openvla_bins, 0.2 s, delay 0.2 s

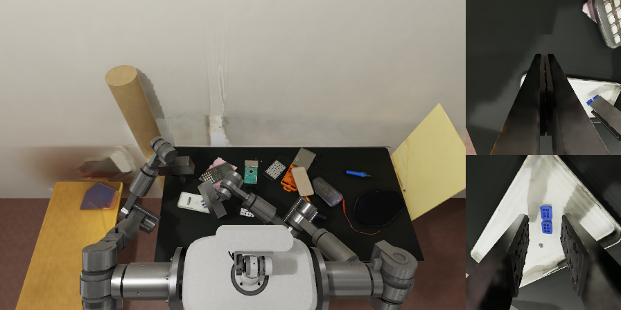R -135 236 1373, -32 28 91, 45 89 -11, 23. L -240 118 1371, 17 52 84, 98 -7 -16, 0. Camera 1316, 1 -53 -85

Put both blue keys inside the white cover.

142 124 102 124 131 124 64 128 128 128 128 128 128 0
